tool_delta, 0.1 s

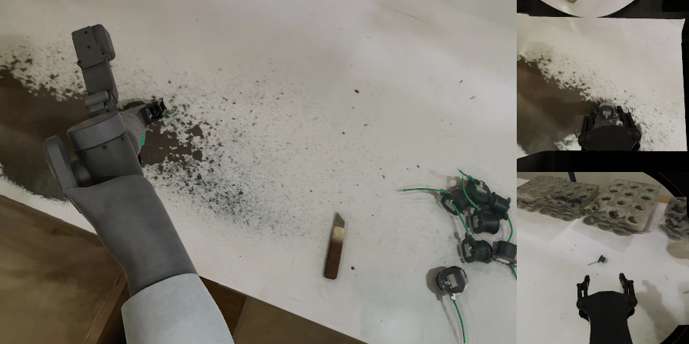R 1001 580 52, -9 60 79, 99 3 10, 72. L -197 731 335, -11 81 58, 95 -9 29, 51. Camera 758, -1 95 31, 100 1 0

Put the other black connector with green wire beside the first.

L500499504500500500501
